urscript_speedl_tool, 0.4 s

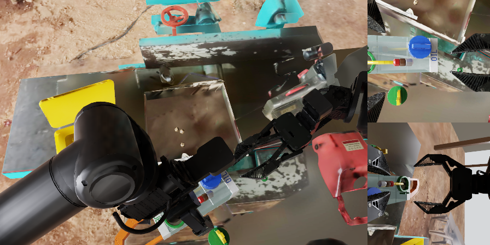R 124 594 206, -81 34 -47, -51 0 86, 29. L 27 626 149, 30 94 18, 51 0 -86, 94. Camera 757, 0 88 48, 100 0 0

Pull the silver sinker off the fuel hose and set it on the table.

speedl(in_tool([0.001, -0.001, 0.001, 0.00, 0.00, 0.00]), a=5) # right
rq_move(173) # right
speedl(in_tool([-0.003, 0.003, 0.005, -0.01, 0.00, 0.00]), a=5) # left
rq_move(11) # left
